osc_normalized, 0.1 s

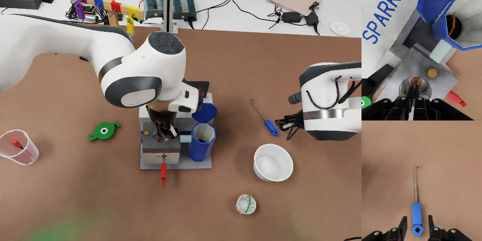R 458 -401 83, 44 19 -88, 43 -90 2, 37. L 356 19 159, -4 2 -100, -80 -61 2, 7. Camera 12 5 848, 49 -5 -87, 1 -100 7

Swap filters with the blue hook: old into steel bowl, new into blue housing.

[0.000, 0.000, 0.000, 0.000, 0.000, 0.000, 0.16, 0.000, 0.000, 0.000, 0.000, 0.000, 0.000, 1.00]
